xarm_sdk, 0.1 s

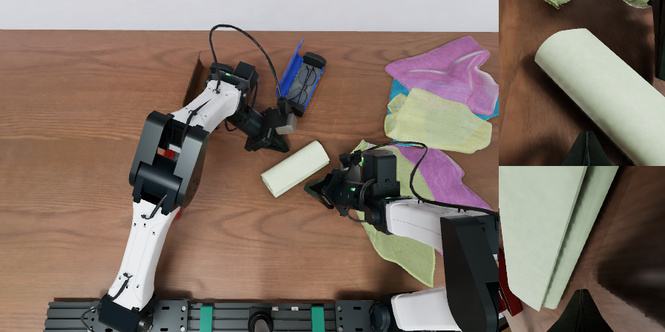R 285 -119 27, 36 65 -67, -35 -57 -74, 0. L 383 -59 34, -32 -76 -57, -95 24 22, 0. Camera 60 33 796, 34 -1 -94, 0 -100 1
right.set_servo_cartesian([284.6, -119.3, 26.8, -132.2, 1.4, -30.1])
right.set_gripper_position(0)
left.set_servo_cartesian([383.0, -59.3, 34.4, 158.4, -52.4, -86.6])
left.set_gripper_position(0)

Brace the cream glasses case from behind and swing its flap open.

right.set_servo_cartesian([294.2, -112.3, 20.2, -132.1, 1.0, -29.7])
left.set_servo_cartesian([376.4, -60.9, 20.7, 155.4, -51.2, -83.3])
